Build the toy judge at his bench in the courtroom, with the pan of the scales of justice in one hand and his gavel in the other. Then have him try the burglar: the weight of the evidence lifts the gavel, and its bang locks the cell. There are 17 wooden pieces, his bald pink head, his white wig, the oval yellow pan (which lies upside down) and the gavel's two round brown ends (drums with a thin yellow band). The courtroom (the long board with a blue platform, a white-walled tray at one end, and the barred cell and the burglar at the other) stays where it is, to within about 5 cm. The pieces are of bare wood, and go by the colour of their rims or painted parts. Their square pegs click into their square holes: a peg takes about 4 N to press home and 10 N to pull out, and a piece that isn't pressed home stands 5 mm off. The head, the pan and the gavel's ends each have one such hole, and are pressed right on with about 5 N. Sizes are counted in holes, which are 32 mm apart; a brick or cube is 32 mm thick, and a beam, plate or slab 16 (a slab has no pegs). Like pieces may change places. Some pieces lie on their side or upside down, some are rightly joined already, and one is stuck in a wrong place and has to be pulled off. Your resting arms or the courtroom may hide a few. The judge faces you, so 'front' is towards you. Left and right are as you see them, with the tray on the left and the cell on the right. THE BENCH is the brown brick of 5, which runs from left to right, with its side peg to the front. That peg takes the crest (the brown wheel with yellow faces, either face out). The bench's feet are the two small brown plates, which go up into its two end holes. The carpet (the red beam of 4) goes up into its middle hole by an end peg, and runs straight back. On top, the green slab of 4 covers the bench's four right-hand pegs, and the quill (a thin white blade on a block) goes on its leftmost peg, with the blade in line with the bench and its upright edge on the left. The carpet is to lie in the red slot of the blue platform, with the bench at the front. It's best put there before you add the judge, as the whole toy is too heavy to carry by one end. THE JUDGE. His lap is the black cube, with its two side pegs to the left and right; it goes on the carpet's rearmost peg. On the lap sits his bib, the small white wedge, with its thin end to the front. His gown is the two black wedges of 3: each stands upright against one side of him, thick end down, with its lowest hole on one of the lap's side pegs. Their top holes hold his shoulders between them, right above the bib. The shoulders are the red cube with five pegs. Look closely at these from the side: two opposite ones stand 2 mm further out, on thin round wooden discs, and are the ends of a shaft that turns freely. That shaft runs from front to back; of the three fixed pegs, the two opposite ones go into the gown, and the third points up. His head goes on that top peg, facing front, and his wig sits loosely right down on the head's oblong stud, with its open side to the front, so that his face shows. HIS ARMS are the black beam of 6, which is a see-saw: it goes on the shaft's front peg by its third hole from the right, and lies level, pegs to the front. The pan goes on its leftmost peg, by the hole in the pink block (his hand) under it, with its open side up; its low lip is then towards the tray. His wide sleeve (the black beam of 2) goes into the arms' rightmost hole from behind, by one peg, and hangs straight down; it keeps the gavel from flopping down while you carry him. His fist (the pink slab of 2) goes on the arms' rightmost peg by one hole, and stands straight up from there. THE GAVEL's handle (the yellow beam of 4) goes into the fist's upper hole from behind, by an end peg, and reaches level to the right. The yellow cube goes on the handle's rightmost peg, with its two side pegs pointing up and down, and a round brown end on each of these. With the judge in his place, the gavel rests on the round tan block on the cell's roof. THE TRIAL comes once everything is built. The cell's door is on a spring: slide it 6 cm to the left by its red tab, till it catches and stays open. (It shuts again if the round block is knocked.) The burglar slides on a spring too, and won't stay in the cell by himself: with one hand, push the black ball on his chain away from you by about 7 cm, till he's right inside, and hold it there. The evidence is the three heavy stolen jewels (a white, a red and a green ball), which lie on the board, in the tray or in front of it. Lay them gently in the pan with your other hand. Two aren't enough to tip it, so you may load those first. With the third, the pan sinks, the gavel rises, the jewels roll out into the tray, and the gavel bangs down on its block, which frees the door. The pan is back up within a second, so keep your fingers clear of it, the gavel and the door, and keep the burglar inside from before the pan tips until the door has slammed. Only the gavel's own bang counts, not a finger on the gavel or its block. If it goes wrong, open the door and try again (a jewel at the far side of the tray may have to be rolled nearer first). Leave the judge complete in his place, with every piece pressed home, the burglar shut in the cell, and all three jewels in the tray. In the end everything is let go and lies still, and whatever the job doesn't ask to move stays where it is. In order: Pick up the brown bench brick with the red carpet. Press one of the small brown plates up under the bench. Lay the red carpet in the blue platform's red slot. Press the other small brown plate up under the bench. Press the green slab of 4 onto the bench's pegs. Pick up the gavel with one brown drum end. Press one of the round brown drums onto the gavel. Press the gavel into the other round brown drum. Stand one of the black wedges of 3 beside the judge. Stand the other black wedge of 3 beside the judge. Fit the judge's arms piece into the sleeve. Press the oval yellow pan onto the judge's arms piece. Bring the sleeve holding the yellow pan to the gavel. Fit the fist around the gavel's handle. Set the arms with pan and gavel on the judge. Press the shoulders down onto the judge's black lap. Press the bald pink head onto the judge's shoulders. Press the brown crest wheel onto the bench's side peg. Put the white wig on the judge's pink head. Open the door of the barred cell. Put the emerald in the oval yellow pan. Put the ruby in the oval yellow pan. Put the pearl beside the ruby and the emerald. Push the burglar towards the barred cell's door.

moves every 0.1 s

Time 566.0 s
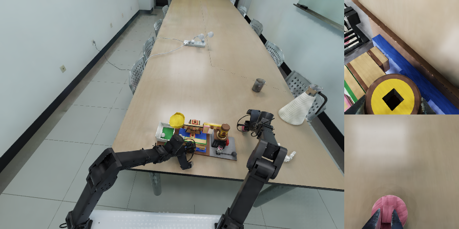C547 R627688404512571570599500483010 L533689363569558543432572512051

L500497509502498500490
L497495514503496500490
L497494515503496499490
L496493518504495498490
L494492520505494498490
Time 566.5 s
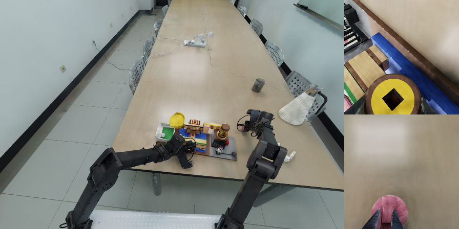C547 R627688404512571570599500483010 L533689364568559543431571512051

L493491522506494498490
L493490525506493498490
L492489527506492498490
L492489527507492498490
L492488527507492498490
L492487527508492498490
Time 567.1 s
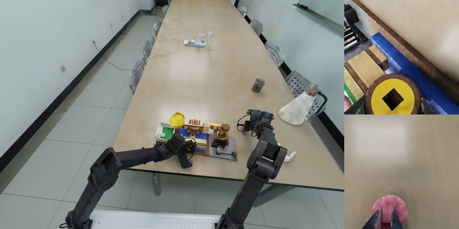C547 R627688404512571570599500483010 L534689364568560542431571512051

L492488527508491498490
L491488528508490497490
L491488527508491497490
L492488527508491498490
L492488527508491498490
L491488527508491498490
L491488527508491498490
L492488527508491498490
L492488527508491498490
L491488527508491498490
L491488527508491497490
L492488527508491497490
L494491519506494498490
L497495511503496499490
L498497506502498499490
L499499502500500499490
L500499502
L499499502
L495495512503496499490
L492491522505492499490
L489489529507490498490
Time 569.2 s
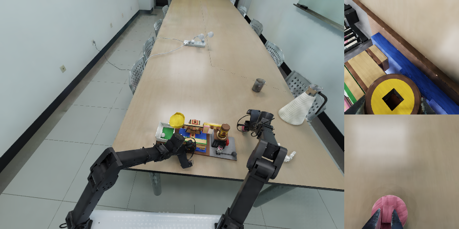C547 R627688404512571570599500483010 L534689364569560541431571511051

L487487534508488498490
L485485538509487498490
L485485537509487498490
L486484536510487498490
L486482537511488498490
L485482538511487498490
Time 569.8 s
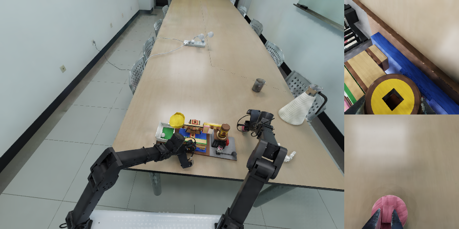C547 R627688404512571570599500483010 L534689365568560541431571512051

L484483540510485498490
L484484538509486498490
L485486536509487498490
L486484536510487497490
L486482536511488497490
L485483538511487497490
L483483539510485497490
L484483538510486497490
L485484537510487498490
L485484537510487498490
L485484537510487497490
L485484537510487497490
L485484537510487497490
L485484537510487497490
L485483537510487498490
L485483537510487497490
L485484537510487498490
L489488526507491498490
L494493515504495499490
L497496508502497499490
L499499502500499499490
L499499503
L499498504
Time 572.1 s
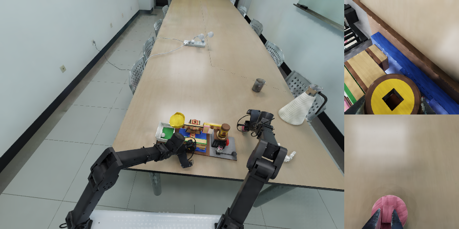C547 R627688404512571570599500483010 L534689365568560541431571511051

L499498503501499499514
L499498504501499499511
L499498504501499499509
L499499502
hold
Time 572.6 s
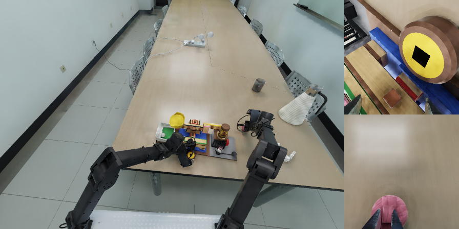C547 R627688404512571570599500483010 L533689366568560543431571511061

hold
hold
hold
L493494495
L486488490
L479479487
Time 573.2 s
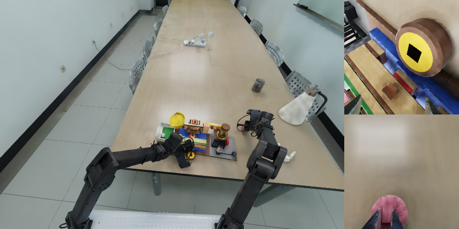C547 R627688404512571570599500483010 L529687363568560543430571511061

L476474485
L481481489
L489484495496495498506
L493486498492490497506
L497486503490485495505
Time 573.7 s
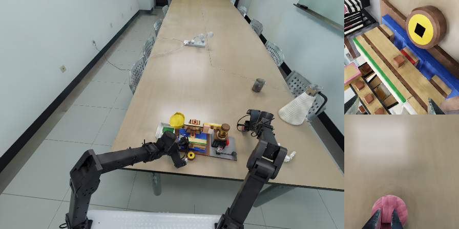C547 R627688404512571570599500483010 L523677361566559546433574502066

L503484508490482493500
L506486508489481492500
L506491509488481492500
L505496509488481492500
L505495509489481492500
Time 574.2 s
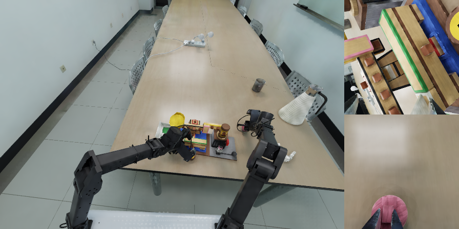C547 R627688404512571570599500483010 L526669366560558556447580473067

L506493508490481491500
L505492507490482491500
R500490500 L505493507491482490500
R500479500 L504494507491481490500
R496467501 L504496506492482490500
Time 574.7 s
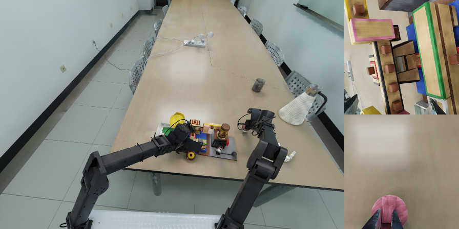C547 R627684404512571569599500483010 L529664370552556564471582451067

R492461502 L503498504493484490500
R490469502 L502499503495488493500
R480480503498500501492 L502500503495489493500
R471488505497501501492 L502500504495489493500
R464488508497501501492 L502500504496488493500
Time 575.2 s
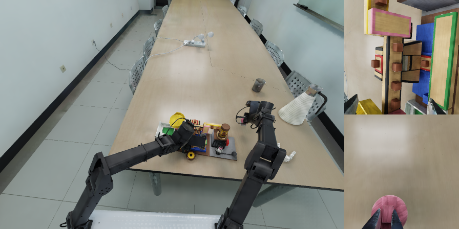C547 R618672406512572569599500484010 L530662371546554570492581442067

R474489506 L501501502497491495500
R477488504 L501501501497492495500
R475488502499502501492 L501500502497490494500
R466486504 L502500503496489492500
R473489504 L501502502497492495500
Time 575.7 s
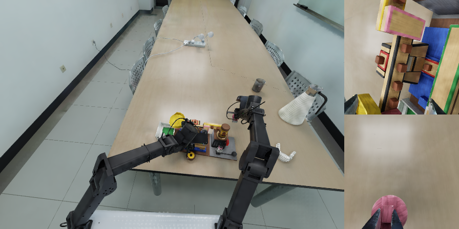C547 R604667409510573568599500485010 L531661372542553574509578439067

R475489502 L501502502497492495500
R474489500498502500492 L501502502498490493500
R466486501 L502502502497489492500
R473490501 L502502501498492494500
R476490499 L501502502498492494500
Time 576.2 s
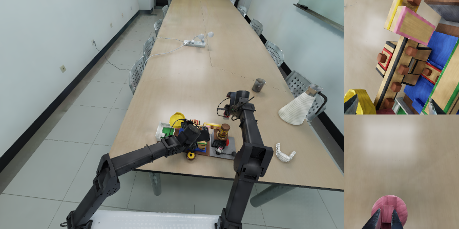C547 R590662410510574567599500485010 L532661373538551577525575438067

R475489497 L501502502498490493500
R467486497 L502503502498489491500
R474489499 L501504500498492494500
R477490497 L501503501499492494500
R475489494 L501502502499490492500
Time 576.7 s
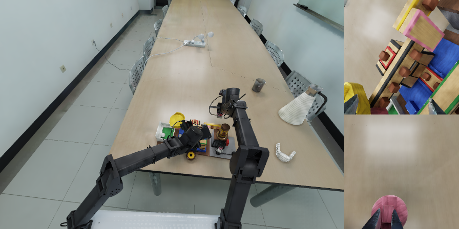C547 R578657409511574567599500484010 L533661374533549581541569441067

R466485493 L501504502499489491500
R474488496 L501504501499492493500
R478490494 L501503501499492493500
R477489491500503500492 L502502502499491491500
R468486489 L502504501499489490500
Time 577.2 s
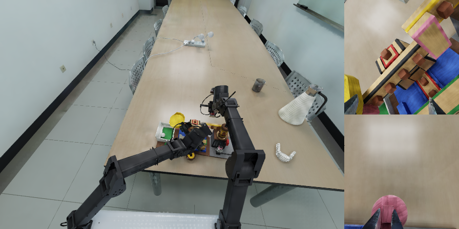C547 R563651406511574567599500484010 L533662374529546584557562446067

R475489493 L501504501500492493500
R479490492 L500505501500492493500
R478489489501503499492 L501504502500491492500
R469486486 L501507501500489490500
R478489490 L501506500500492493500
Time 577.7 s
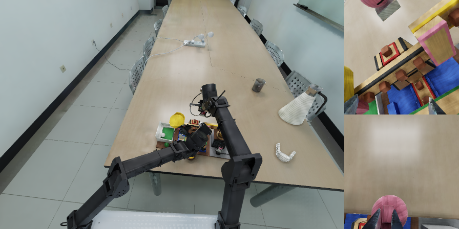C547 R549645401510572569599500485010 L534665375523544587571553454067

R481492489501502500492 L501505500500492492500
R479491486 L501506501500490490500
R474489485 L501506501500490489500
R482505489 L501508499501489488500
R495517495501502499492 L501507499501488487500
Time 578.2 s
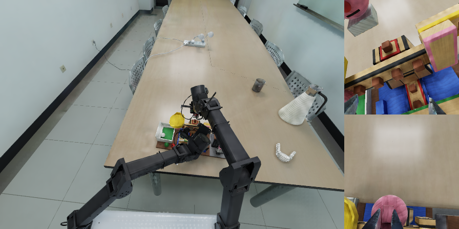C547 R539644396510572569599501485010 L535667375518540590584541465067

R501516499501502499492 L501506500501490489500
R501511503502502499492 L500507500501490489500
R501508503502502500492 L499505500502489488500
R501509502 L500505499502490489500
R501506501 L500504499501494493500
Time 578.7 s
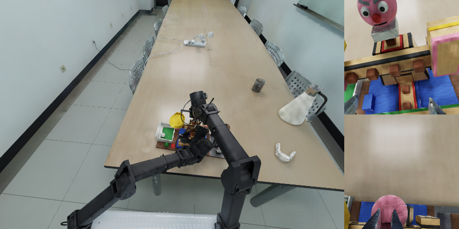C547 R539651395511572568599500484010 L536670374512537592594526477067

R501501501 L500504499502493492500
R501498502 L499505499502490489500
R501499502 L500506498502491490500
L500507497502492491500
R501499501 L499505498502492491500
